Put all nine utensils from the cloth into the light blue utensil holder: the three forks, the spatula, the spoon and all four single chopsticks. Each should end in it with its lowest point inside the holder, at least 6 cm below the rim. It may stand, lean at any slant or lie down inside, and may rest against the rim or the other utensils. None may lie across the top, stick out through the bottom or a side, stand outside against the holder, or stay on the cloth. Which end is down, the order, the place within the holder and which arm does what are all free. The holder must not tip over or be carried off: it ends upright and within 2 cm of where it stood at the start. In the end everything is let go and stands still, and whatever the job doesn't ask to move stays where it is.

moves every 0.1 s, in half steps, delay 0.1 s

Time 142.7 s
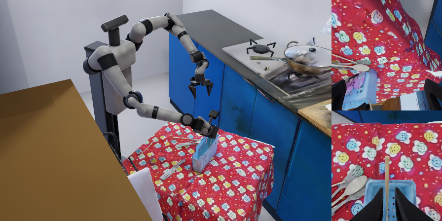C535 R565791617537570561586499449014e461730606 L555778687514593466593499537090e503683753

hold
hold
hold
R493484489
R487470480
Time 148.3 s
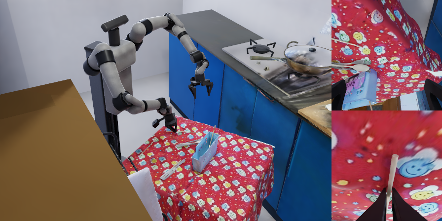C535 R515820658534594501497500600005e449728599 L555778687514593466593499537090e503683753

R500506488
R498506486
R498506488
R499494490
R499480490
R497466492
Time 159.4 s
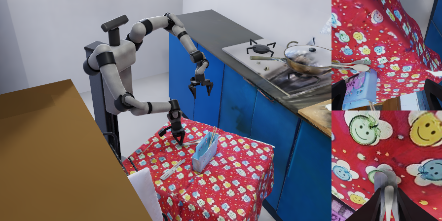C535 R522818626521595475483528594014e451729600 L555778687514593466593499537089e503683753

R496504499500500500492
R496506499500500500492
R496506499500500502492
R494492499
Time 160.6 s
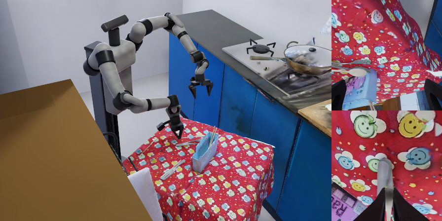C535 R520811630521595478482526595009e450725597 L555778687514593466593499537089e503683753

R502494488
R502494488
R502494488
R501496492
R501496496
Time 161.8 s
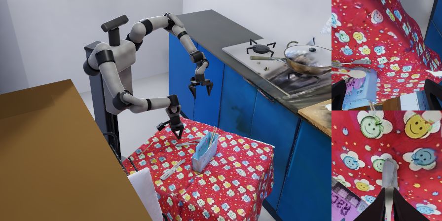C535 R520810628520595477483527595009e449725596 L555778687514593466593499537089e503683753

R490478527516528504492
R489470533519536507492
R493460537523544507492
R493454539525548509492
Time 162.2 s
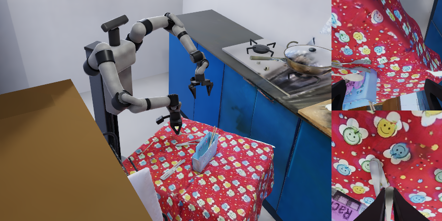C535 R517804635512598485503514599009e448724595 L555778687514593466593499537089e503683753

R499450538527550510492
R505448535527550510492
R510446532527550510492
R514444530527548510492e495480489
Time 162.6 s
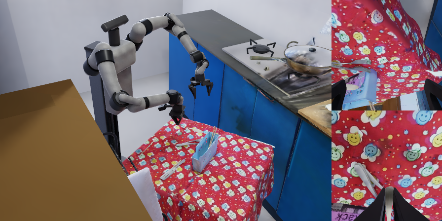C535 R518793643502600503538497592009e446723593 L555778687514593466593499537089e503683753

R519442525529550510492e497474490
R526438520527550510492
R532438516529548508492
R535436511529548508492
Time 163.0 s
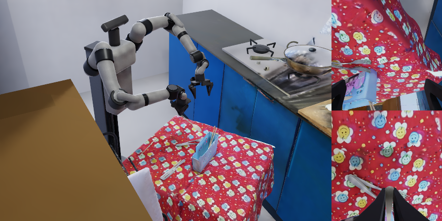C535 R522780648499597523569484571009e445719591 L555778687514593466593499537089e503683753

R540442501529550512492e501484494
R545448494529550512492e505484497
R559454480527550508492
R568456473527550506492
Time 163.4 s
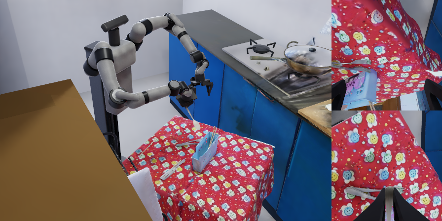C535 R531768648503591542590480539009e445718590 L555778687514593466593499537089e503683753

R574468464529552510492
R575470466531550508492
R575476456531550508492
R573478449531550508492
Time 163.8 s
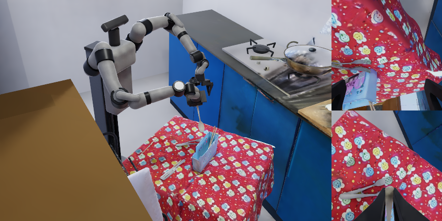C535 R545759638515582556598482500009e448719591 L555778687514593466593499537089e503683753

R573480441531550508492
R569482439531548508492
R558492443527542508492
R547498452523536507492
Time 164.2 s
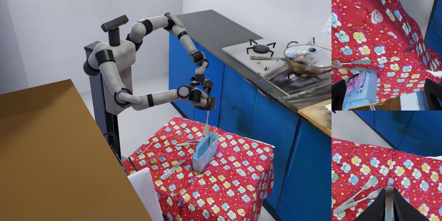C535 R559754624532570564593492463009e452720594 L555778687514593466593499537089e503683753

R532528470515524506492
R523552481510516503492
R513584496506510501492
R506602503
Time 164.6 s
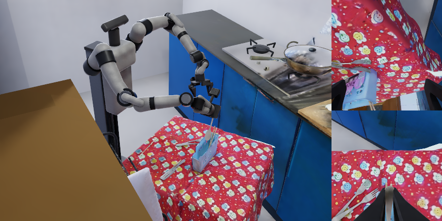C535 R565759617539565565586499449009e455723597 L555778687514593466593499537089e503683753

R503608505
R503604505
R505584507
R505568509
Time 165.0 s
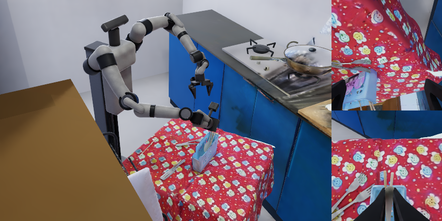C535 R564779616540565565586500448009e456729601 L555778687514593466593499537089e503683753

R507548507
R505538509
R505522509500500500514
R505510507500502500512
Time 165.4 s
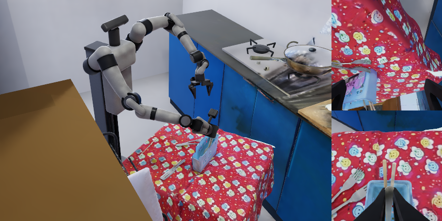C535 R565788617540565565586500448009e459731604 L555778687514593466593499537089e503683753

R503504505500502500510
R503504505
R504504503
R501504504
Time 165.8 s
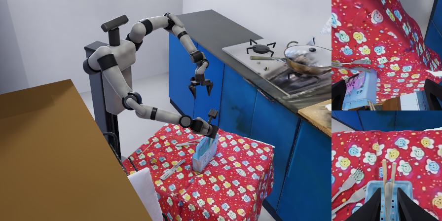C535 R565788617540564565586500448019e459731605 L555778687514593466593499537089e503683753

R503502505
hold
hold
hold
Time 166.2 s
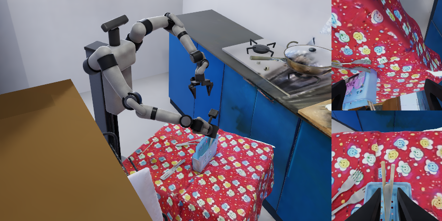C535 R565788617540564565585499448019e459731605 L555778687514593466593499537089e503683753

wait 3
R491488489498498500500
R483476476
R476474470494490497500
R468486469490484497500
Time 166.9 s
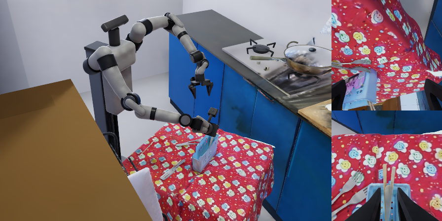C535 R564786616541564565586498449019e458731603 L555778687514593466593499537089e503683753

R467494489485472492500
R472496500481466489500
R467498506478458487500
R463502505476454485500
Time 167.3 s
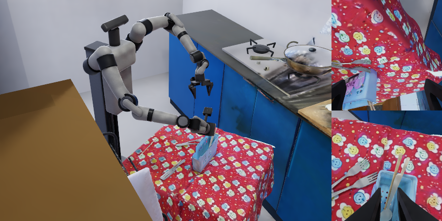C535 R559785615533568566594487467019e455731600 L555778687514593466593499537089e503683753

R460506499474454486500
R458508498474454486500
R462504499474454484500
R462506499474454486500
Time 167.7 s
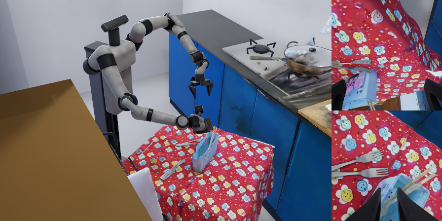C535 R552785618521575562596471503019e455729600 L555778687514593466593499537089e503683753

R460508499474454486500
R462506501474452484500
R462508501474452484500
R462512499474454484500e499482494
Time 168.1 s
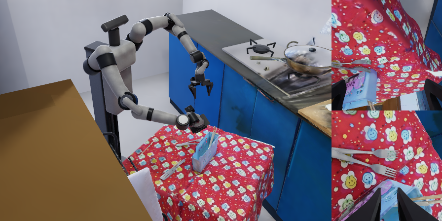C535 R545786619512583555584462539019e455728599 L555778687514593466593499537089e503683753

R462518501474454482500e495488493
R464518497476456481500
R460526497476456481500
R461530505478454481500
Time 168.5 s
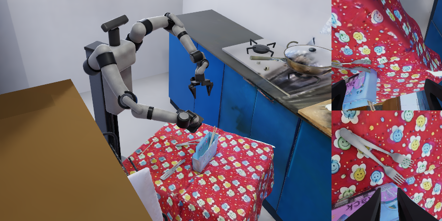C535 R538789620507591542560462571019e455727599 L555778687514593466593499537089e503683753

R457538506478452483500
R457540504478454483500
R461536505480456481500
R459536505482456481500
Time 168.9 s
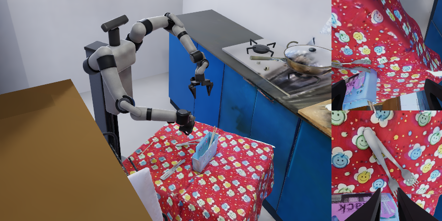C535 R530796622508595529526470592019e451734599 L555778687514593466593499537089e503683753

R459536507484458482500e465548507
R464534509486460484500e464536501
R469530504487468488500
R476530499489478490500
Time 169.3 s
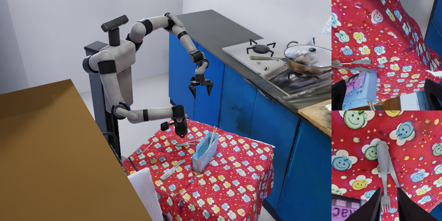C535 R524803624513597522494479598019e445742600 L555778687514593466593499537089e503683753

R480538499492486497500
R491538493496494497500e496462473
R500518484e501466478
R501498478
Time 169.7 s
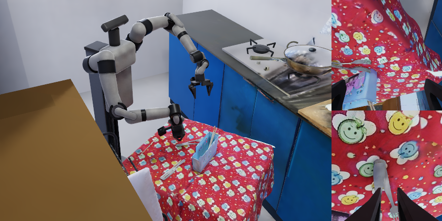C535 R520811627514597521485481597019e442742599 L555778687514593466593499537089e503683753

R502494484
R499498492
R499498492
R499498494
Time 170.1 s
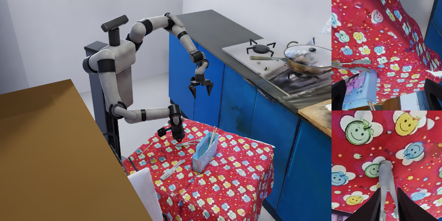C535 R520811625514597520485482597019e442741598 L555778687514593466593499537089e503683753

hold
hold
hold
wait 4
R510512499499504504515
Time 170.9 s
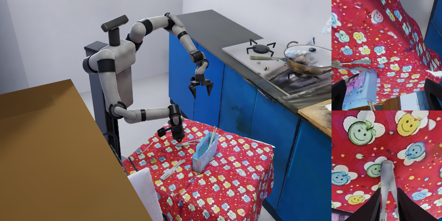C535 R520810625514597520485482597019e442740598 L555778687514593466593499537089e503683753

R522526499499508508515
R520534503497506506508
R516530514e529470506
R509524511e523462495
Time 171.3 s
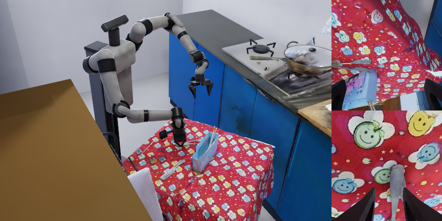C535 R522816623511598518490484598033e446740600 L555778687514593466593499537089e503683753

R504512501
R510502497
R505508507
R503508506e510482501
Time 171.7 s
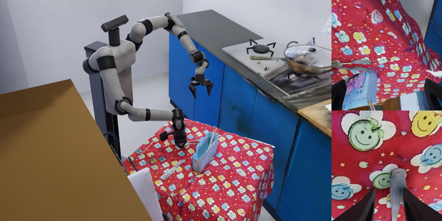C535 R523818623511598517490484598033e448735599 L555778687514593466593499537089e503683753

R501504510e510482499
R501502506
R502502502
R501504504
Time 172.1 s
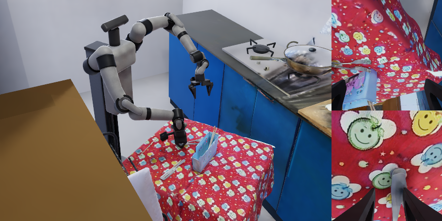C535 R523819623511598517489484598033e450733599 L555778687514593466593499537089e503683753

R501504504
R501502504
R501500504
hold
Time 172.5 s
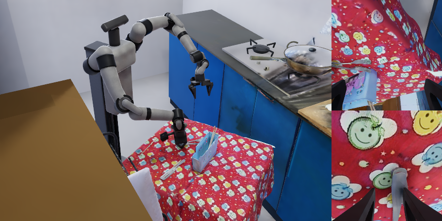C535 R523819623511598517490484598033e450733599 L555778687514593466593499537089e503683753

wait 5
R500498500
R500494498
R500494502
R497498504
R497500504e505486497
R498504498e506484499
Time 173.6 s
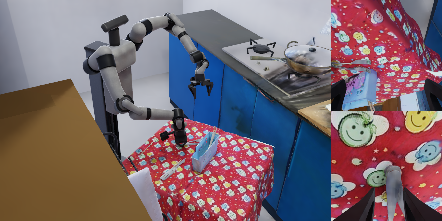C535 R523818626511597520489482598033e450733599 L555778687514593466593499537089e503683753

R502504488
R506500489
R505500495
R505498495
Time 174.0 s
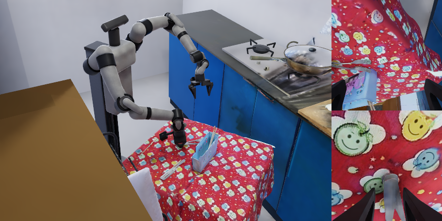C535 R522820625511598519489483598033e450731599 L555778687514593466593499537089e503683753

R503498494
R503498494
R503498494
R503498496
R501498496
hold
R501500496
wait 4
R501500496
R501498494
R501498496
hold
R498500500502500500487
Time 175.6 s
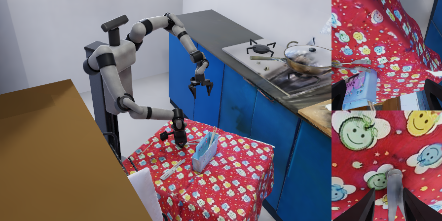C535 R523819625511598518489484598033e451731599 L555778687514593466593499537089e503683753

R498500500502500500487
R498500502502500500494
hold
hold
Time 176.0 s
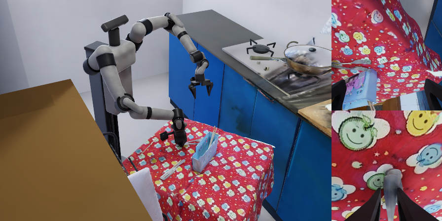C535 R523819625511598518489483598019e451731599 L555778687514593466593499537089e503683753

hold
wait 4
R500502500
hold
R502502500500500500481
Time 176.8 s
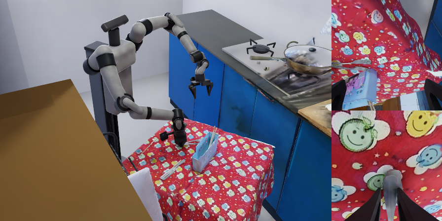C535 R523819625511598519489483598019e450731599 L555778687514593466593499537089e503683753

R502502500500500500481
R500502500500500500486
R498502498498500500486
R500502498498500500486
R500484502
R500468502
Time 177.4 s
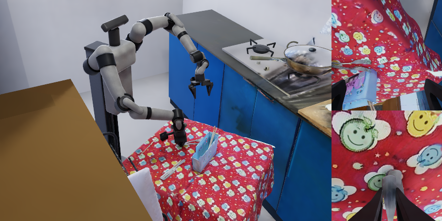C535 R523819625511598519490482598015e450730598 L555778687514593466593499537089e503683753

R485458510
R474454511
R466468510e475478472
R471480502e481478479
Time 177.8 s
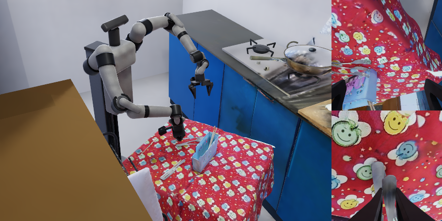C535 R520811628512597520489481598015e447729595 L555778687514593466593499537089e503683753

R484490498
R496494497
R498500498
hold
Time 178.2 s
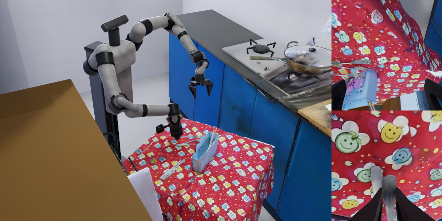C535 R517809628511598519490482598015e444727593 L555778687514593466593499537089e503683753

hold
hold
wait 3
R495490507503508505490
R492480515507516507490
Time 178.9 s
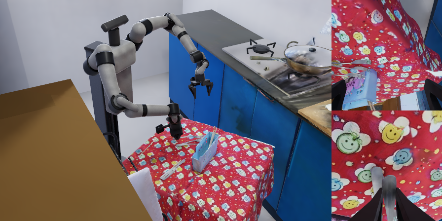C535 R517809629511598519491482598015e444726592 L555778687514593466593499537089e503683753

R493464525511526510490
R492454529513534512490
R495442534514542516490
R495440536518546519490
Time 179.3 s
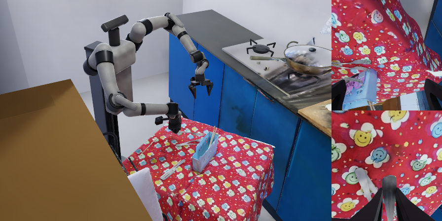C535 R515801635507596526513473595015e442723590 L555778687514593466593499537089e503683753

R506434533518546519490
R510432528518548519490
R517430526518548519490
R519432523520546519490
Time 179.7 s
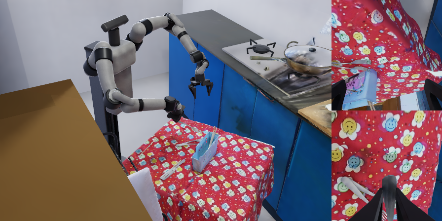C535 R517787643505593537549465580015e440717587 L555778687514593466593499537089e503683753

R526432518520546519490
R531430512520548519490
R542428504520548517490
R547432498522546515490
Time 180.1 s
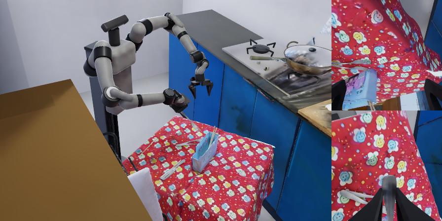C535 R522773647507587549578465552015e438713586 L555778687514593466593499537089e503683753

R556442485522546517490
R563448478522548517490
R577458466522548517490
R583462465524546515490
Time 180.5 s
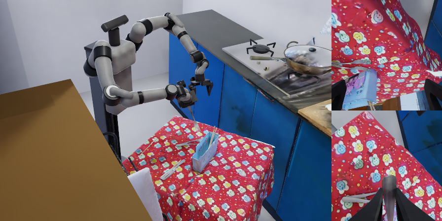C535 R534762643515580558595472515015e440711586 L555778687514593466593499537089e503683753

R585468453524548515490
R583474451524546515490
R580478444524546515490
R577480442526546516490
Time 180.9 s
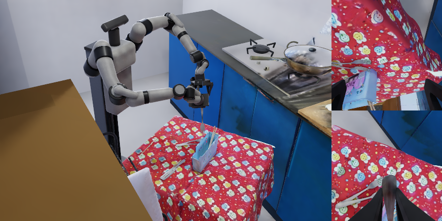C535 R553755629529573562595485473015e448712590 L555778687514593466593499537089e503683753

R566490448522538513490
R555498455519532509490
R536526475513520506490
R524550485510514503490
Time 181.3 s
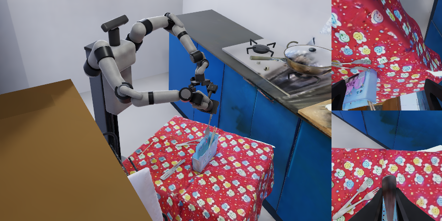C535 R563754619538567563587496451015e453713594 L555778687514593466593499537089e503683753

R513582496506506503490
R508598503
R507598505
R507594505
